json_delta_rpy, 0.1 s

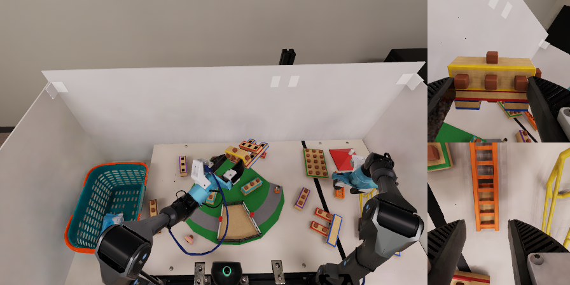R 333 -470 65, 13 -6 -99, -31 -95 1, 44. L 364 6 244, 70 -71 9, -65 -58 49, 76. Camera -80 70 905, 63 0 -78, -2 -100 -1

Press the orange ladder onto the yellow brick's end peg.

{"right": {"rotation": {"roll": -0.2, "pitch": 0.0, "yaw": -0.1}, "grip": 0.49}, "left": {"grip": 0.38}}
